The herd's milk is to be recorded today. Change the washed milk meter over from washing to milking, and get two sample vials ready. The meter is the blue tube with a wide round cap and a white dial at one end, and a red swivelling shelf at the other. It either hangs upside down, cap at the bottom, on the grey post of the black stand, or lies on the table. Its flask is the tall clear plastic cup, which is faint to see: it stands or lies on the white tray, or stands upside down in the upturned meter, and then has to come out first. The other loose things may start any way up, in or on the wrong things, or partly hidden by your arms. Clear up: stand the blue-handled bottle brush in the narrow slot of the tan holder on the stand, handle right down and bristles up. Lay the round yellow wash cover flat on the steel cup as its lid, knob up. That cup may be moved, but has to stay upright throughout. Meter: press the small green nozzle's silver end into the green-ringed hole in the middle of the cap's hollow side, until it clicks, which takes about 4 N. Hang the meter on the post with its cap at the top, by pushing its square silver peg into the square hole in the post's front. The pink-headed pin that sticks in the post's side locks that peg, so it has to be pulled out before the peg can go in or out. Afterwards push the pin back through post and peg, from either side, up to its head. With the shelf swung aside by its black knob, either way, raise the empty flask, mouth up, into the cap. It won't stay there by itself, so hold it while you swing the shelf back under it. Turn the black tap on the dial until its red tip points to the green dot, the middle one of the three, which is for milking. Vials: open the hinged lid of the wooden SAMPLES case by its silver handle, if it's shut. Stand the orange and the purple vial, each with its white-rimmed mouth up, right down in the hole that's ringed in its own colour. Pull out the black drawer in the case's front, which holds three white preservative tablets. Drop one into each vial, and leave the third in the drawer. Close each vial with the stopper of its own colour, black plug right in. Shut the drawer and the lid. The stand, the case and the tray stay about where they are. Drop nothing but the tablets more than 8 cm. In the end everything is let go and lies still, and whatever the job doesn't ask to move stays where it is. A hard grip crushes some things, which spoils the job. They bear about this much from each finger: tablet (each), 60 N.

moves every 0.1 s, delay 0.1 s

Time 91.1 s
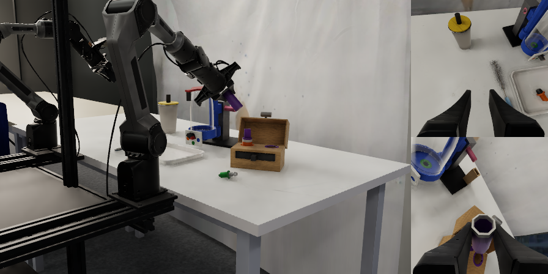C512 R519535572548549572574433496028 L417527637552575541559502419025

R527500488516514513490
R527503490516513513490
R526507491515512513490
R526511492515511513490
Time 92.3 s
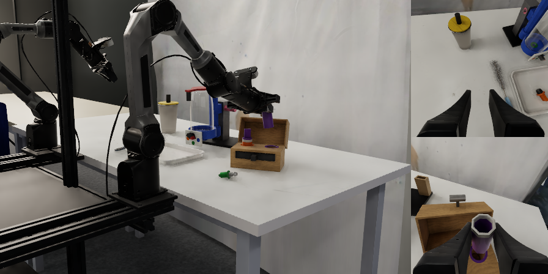C512 R546545562562539568578481440028 L417527637552575541559502419025

R511518500508503507490
R508514500507503506490
R504512502505501503490
R502511502504500502490
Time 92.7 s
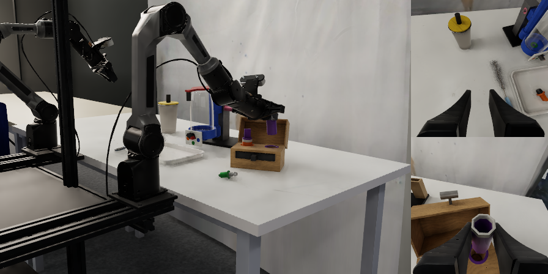C512 R550550561562538568576490436028 L417527637552575541559502419025

R501512502503500501490
R500512501
R500511501
R500511501
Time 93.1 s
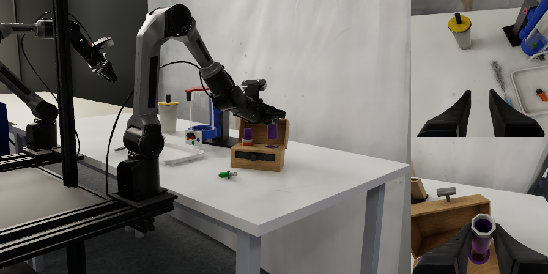C512 R550553561562538568576493435028 L417527637552575541559502419025

R500510501502500501490
R500507501
R500504501
R499503501
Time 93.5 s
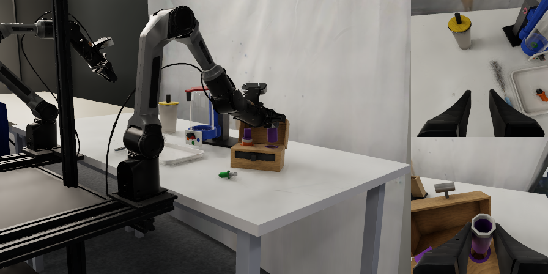C512 R551555561562538568576493435028 L417527637552575541559502419025

R499502501
R499502501
R499503501
R499503501
R499502501
R499503501
R499503501
R499502501
R499503501
R499503501
R499504501
R499506501
R499510500502500501490
R499512500
R500509500
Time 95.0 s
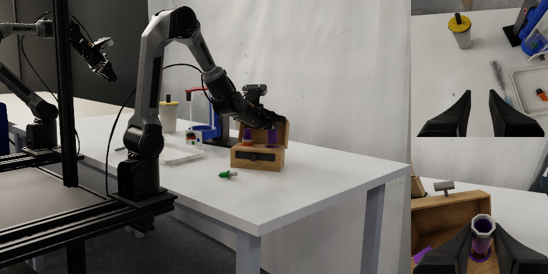C512 R551556561562538568575494435028 L417527637552575541559502419025

R500509500
R499509500502500501490
R499510501
R499510501
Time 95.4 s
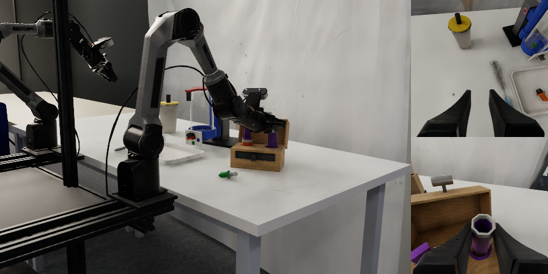C512 R551559561562538569575495434028 L417527637552575541559502419025

R499507501
R499506500
R499506500
R499506500
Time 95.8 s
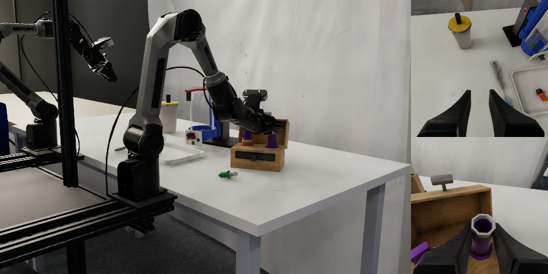C512 R551559561562537569575496435028 L417527637552575541559502419025

R499506500
R499506500
R499506500
R499506499
R499505499
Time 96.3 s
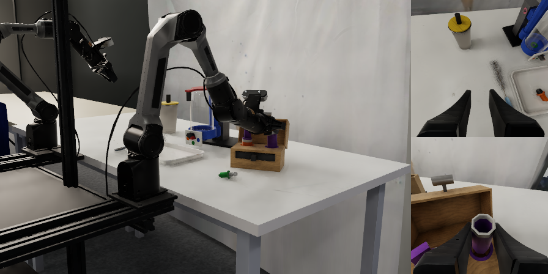C512 R551559561562536569576496435028 L417527637552575541559502419025

R499505499
R499505499
R499505499
R499505499
R499505499
R499505499
R499505500
R499504499
R499504499
R499504500
R499504500
R499504500
R499504499
R499503499
R499503499
R499502499
R498501498500500500490
R498502497
R497502497
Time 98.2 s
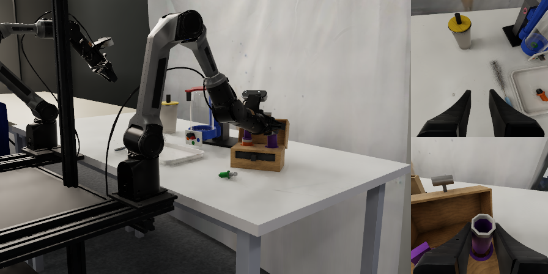C512 R551560561562535570575496434028 L417527637552575541559502419025

R497504497
R498505497
R498505498
R498505498
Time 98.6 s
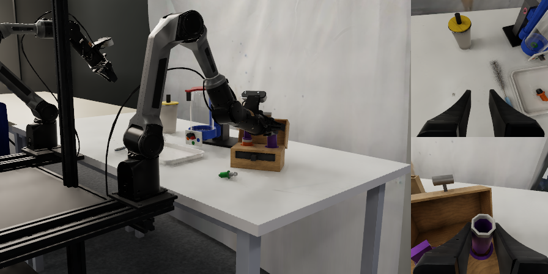C512 R550560561563534570575496434028 L417527637552575541559502419025

R498505498
R498505498
R498505498
R498504498
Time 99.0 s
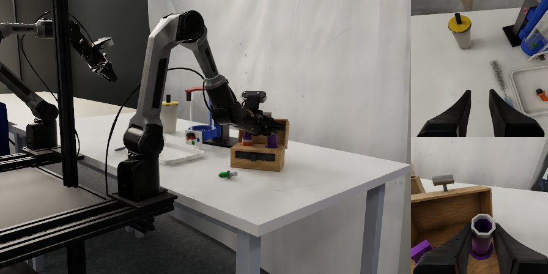C512 R550560561563534570575496434028 L417527637552575541559502419025

R498504498
R498504498
R499504498
R498504498
R499504498
R499504498
R499504498
R498504497
R497503496
R497505496
R497507496
R498506496
R499501498
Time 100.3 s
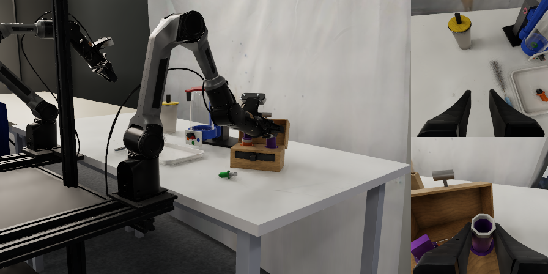C512 R550562560562536570575496434028 L417527637552575541559502419025

hold
R499498499
R499498499
R499498499
R499498499
R499498499
R499498499
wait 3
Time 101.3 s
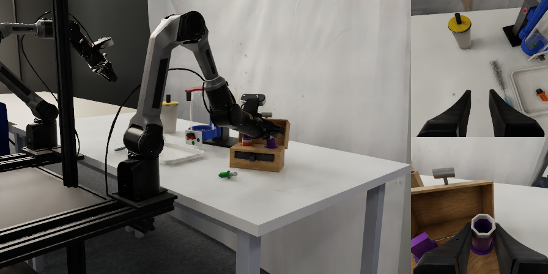C512 R549562560562536569575496434028 L417527637552575541559502419025

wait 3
R501500502499500501490
R502501503498500502490
R503504504495500505490
R504507505493500506490
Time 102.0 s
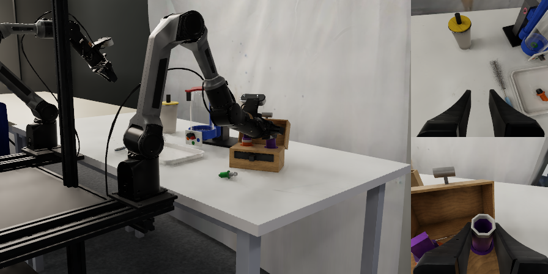C512 R549563559562538569575496434028 L417527637552575541559502419025

R503509506494500505490
R503508506496499504490
R503505506497499502490
R502506507
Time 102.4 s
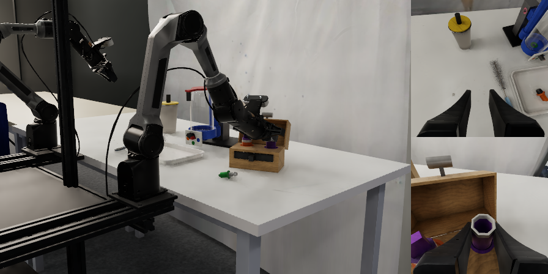C512 R550566560560546566575496434028 L417527637552575541559502419025

R502507507
R503507508500499500490
R502504508
R502499508
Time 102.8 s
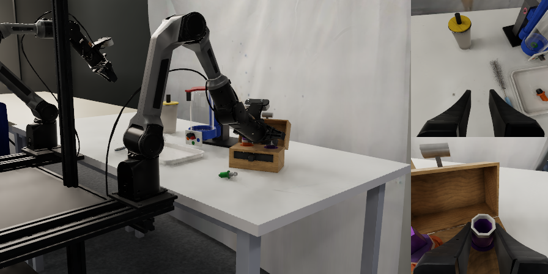C512 R550569560559549564575497434028 L417527637552575541559502419025

R503496507
R503496507
R503496507
R502496508
R502496508
R503496507
R503496507
R503496507
R502495508
R502496507
R503496507
R503495507
R502495508502499499514
R502495508502499499513
R502495508502499498510
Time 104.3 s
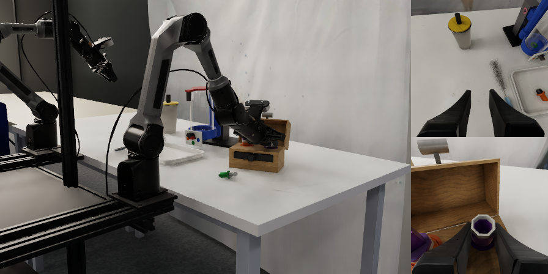C512 R550570559558550564575497434034 L417527637552575541559502419025

R503493509502499498500
R503492509503499497500
R503492508503499497500
R502487507503499497500
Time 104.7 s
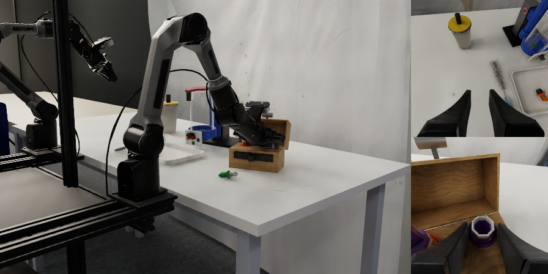C512 R550571559558551563575497434039 L417527637552575541559503419025

R500483505503498497500
R496475501503498497500
R493468499504498497500
R496467491503498496500
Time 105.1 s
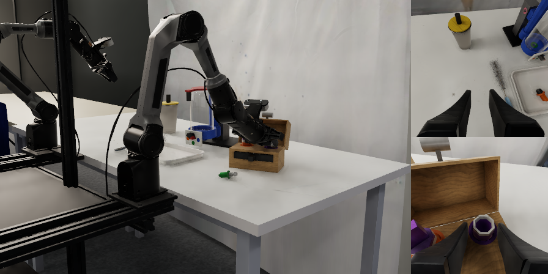C512 R548568558558552563575497434039 L417527637552575541559503419025

R500469486502497494500
R503479477501494493500
R504489470499492492500
R503491480500492493500
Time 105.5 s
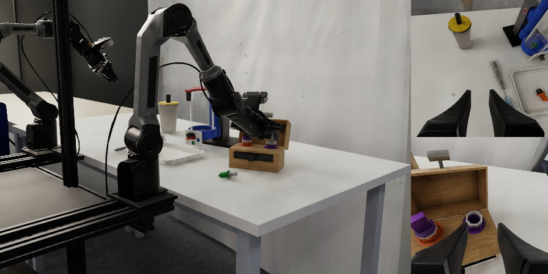C512 R548564547558551563577493436039 L417527637552575541559503419025

R495496484501490495495
R488500484502489497495
R486502483502489498500
R479504486503488500500
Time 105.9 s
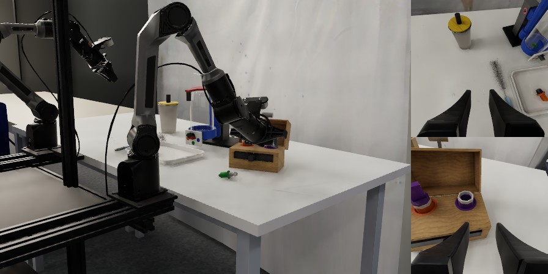C512 R545566540554552566581490442035 L417527637552575541559503419025

R475505490504488502500
R473506492505488504500
R481502498505491502500
R483499501505492502500
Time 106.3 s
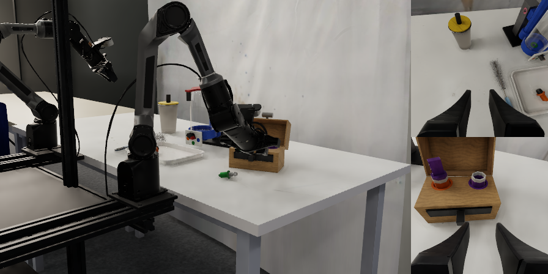C512 R536570534544554572587494451035 L417527637552575541559503419025

R485497503505493501500
R485497503505493501500
R486497504505493501500
R491496505505494500500
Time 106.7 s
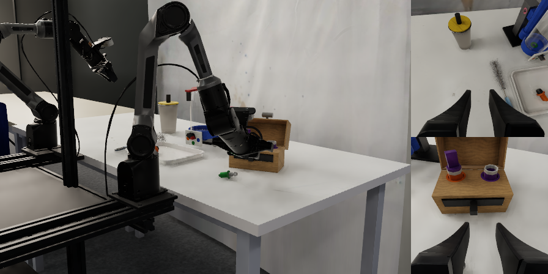C512 R531572532538554575590498456035 L417527637552575541559503419025

R497496509504496499500
R501497511504497499500
R502498513504497498500
R504497514504497498500
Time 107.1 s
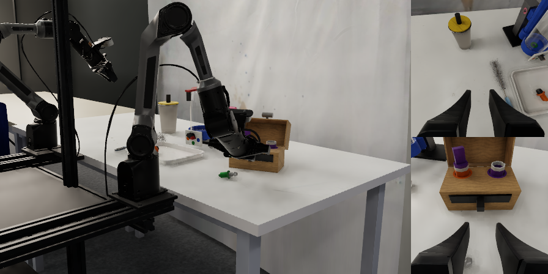C512 R528573533535554576591501458035 L417527637552575541559503419025

R505496515504497498500
R505495513504497498500
R506493511504498497500
R507491509504498496500
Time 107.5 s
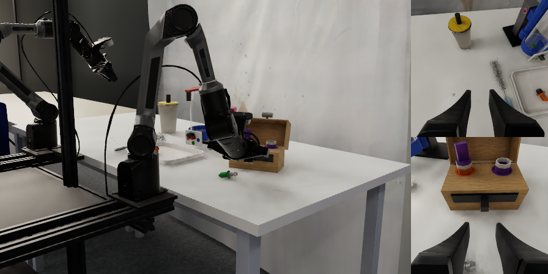C512 R528575535533555577591502459035 L417527637552575541559503419025

R507490508504498496500
R507491508504498497500
R506491508504499497500
R507490508504499497500
R506490508504498497500
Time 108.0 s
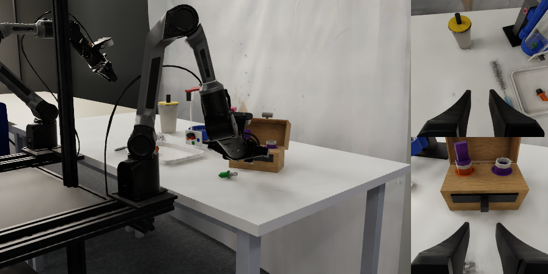C512 R528575535534555577591502459035 L417527637552575541559503419025

R506491508504498497500
R506491508504498497500
R506491508504498497500
R506490508504498497500
R506490508504498497500
R506490508504498497500
R508490511504498496500
R509490514504498496500
R511493517504498497500
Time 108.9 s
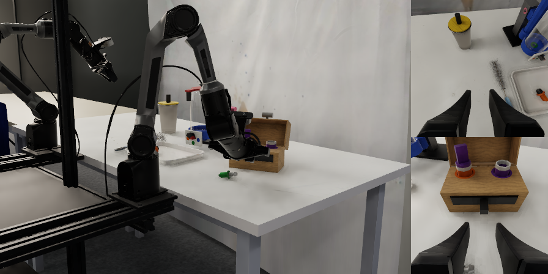C512 R528574536534554577591501459035 L417527637552575541559503419025

R513496519503498497500
R513499521503498497500
R513501521503499498500
R510500516502500498500
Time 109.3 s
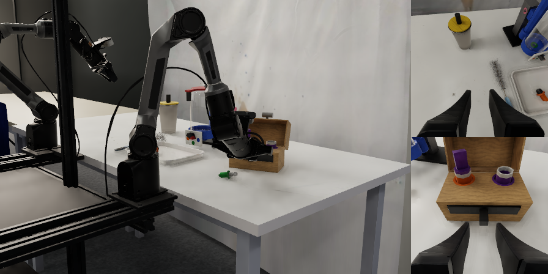C512 R531575541533552579592501461035 L417527637552575541559503419025

R509499514502500498500
R509500513
R509501512
R508501512
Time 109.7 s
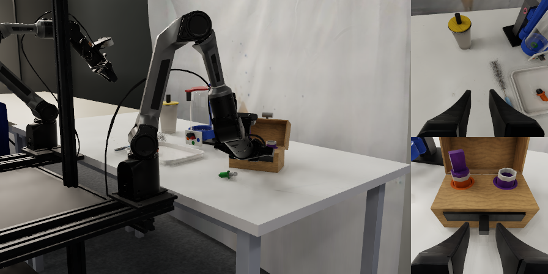C512 R532577544533552579592502461035 L417527637552575541559503419025

R507499509
R506498507
R505497505
R503499503
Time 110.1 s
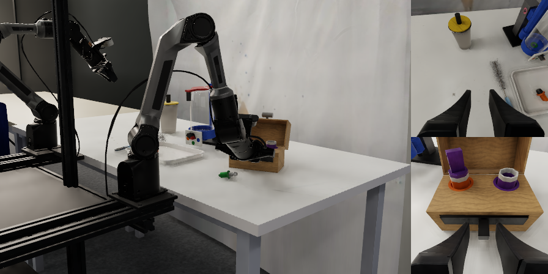C512 R533578546533552579592502461035 L417527637552575541559503419025

R501501501
R501501501
R500500502
R501498503
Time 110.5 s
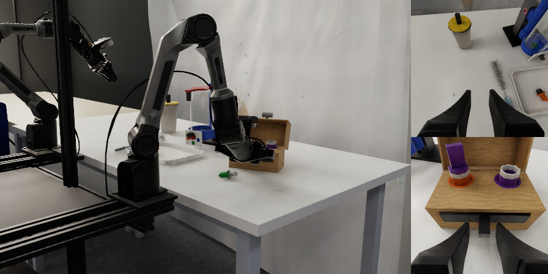C512 R533579545533552579592501461035 L417527637552575541559503419025

R501497503
R502496503
R502496503
R502496503
R502496503
R502496503
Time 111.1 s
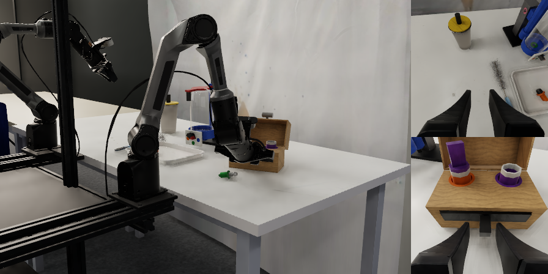C512 R533579545533552579592501461035 L417527637552575541559503419025

R502497502
R502498502
R502498501
R502498501
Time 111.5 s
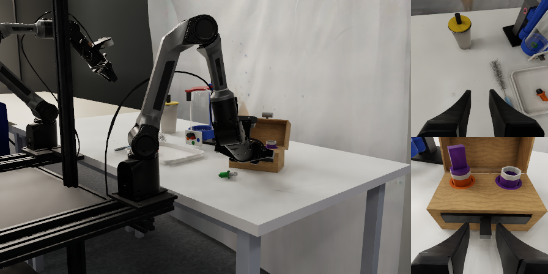C512 R533579546533551580592501461035 L417527637552575541559503419025

R501499501
R501499501
R501498501
R501499501
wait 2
R501499501
hold
R501499501500500499465
R501499501500500499465
R501499501500500499481
R500499501500499500487
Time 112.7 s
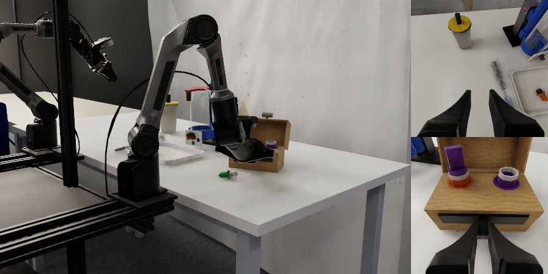C512 R533578546534551579592500461014 L417527637552575541559503419025

R500499500500499500487
R500499500500499500487
R499499499
R498499497
R497499492
R495500488
R494500486
R494500486
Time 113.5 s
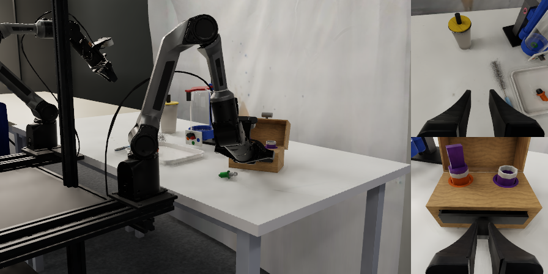C512 R533578544533550580592500461014 L417527637552575541559503419025

R494500487
R496500491
R496500491
R496500491
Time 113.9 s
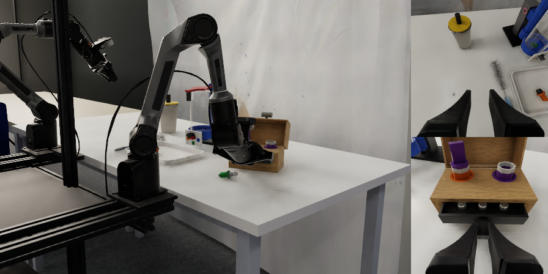C512 R531578541533550580592500462014 L417527637552575541559503419025

R495500490
R495500490
R496500492
R497500495
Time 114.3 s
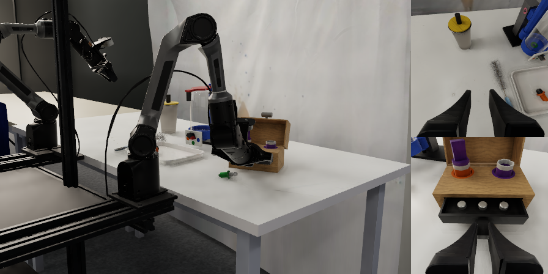C512 R530578539533550580592500462014 L417527637552575541559503419025

R498499496
R498499497
R498499497
R498499498
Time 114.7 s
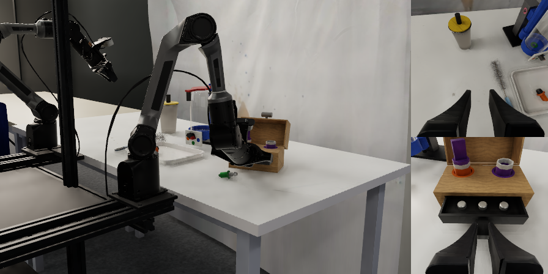C512 R530578538533550580592500462014 L417527637552575541559503419025

R498499498
R498499498
R498499498
R498499498
R499500498
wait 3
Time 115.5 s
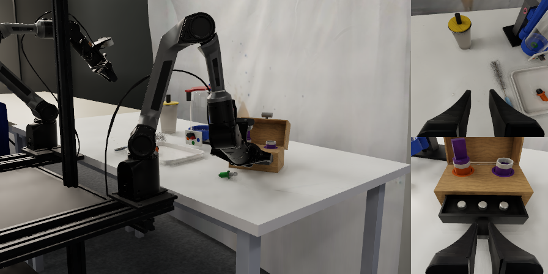C512 R530578537533550580592500461014 L417527637552575541559503419025

R500500500500500500517
R500500500500500500517
R499500500500500500512
hold
hold
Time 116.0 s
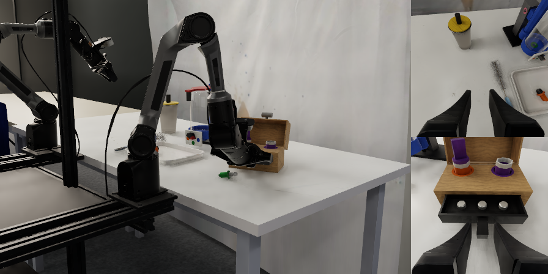C512 R530578537533550580592501461029 L417527637552575541559503419025

hold
R499497497
R497494492
R494490485
R490488480
